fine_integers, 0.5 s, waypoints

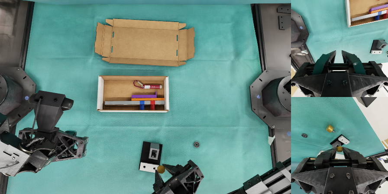R -229 -54 69, 33 32 -89, -60 80 6, 22. L -134 215 124, 17 -2 -99, -15 -99 0, 21. Camera -130 9 684, 20 -2 -98, 1 -100 2
-22884,-5406,6925,-8404,25690,2882,2158,-13351,21503,12439,31127,-2346,2684,2094

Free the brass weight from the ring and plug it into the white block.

-23604,-3738,6028,-10319,24361,2659,0,-13347,21525,12422,31138,-2351,2699,2018
